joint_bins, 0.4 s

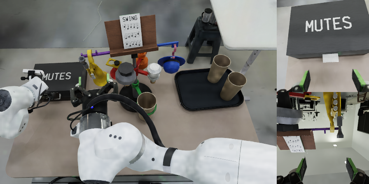R joints 48 0 21 -112 -98 117 -67, 422 139 422, 99 12 -7, -12 99 -2, 87. L joints -14 -20 20 -156 24 171 -16, 520 425 149, 57 1 -82, 1 -100 -1, 87. Camera -1 -8 982, 54 0 -84, -2 -100 -1

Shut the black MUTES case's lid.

128 128 128 128 128 128 128 254 128 127 128 128 128 127 128 254
